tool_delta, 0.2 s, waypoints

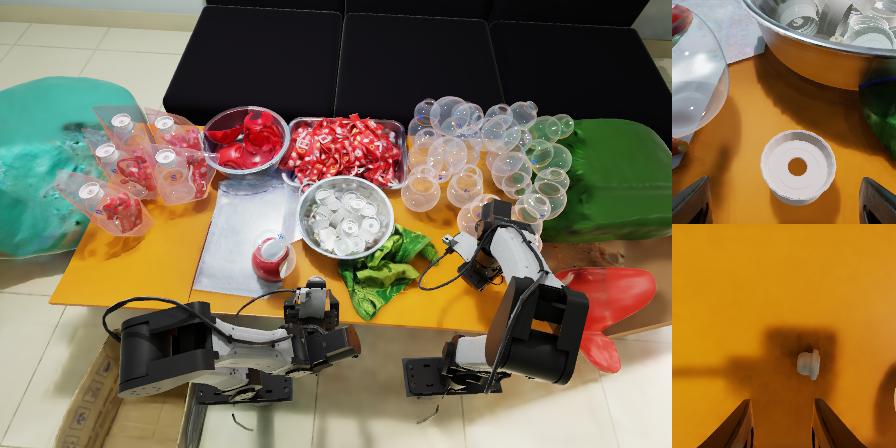R 350 844 341, 16 99 1, 79 -14 59, 29. L -46 841 301, -2 44 90, 100 2 1, 74. Camera 889, 1 86 51, 100 -1 0

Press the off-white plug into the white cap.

R507513495492509493499 L500500500500500500499
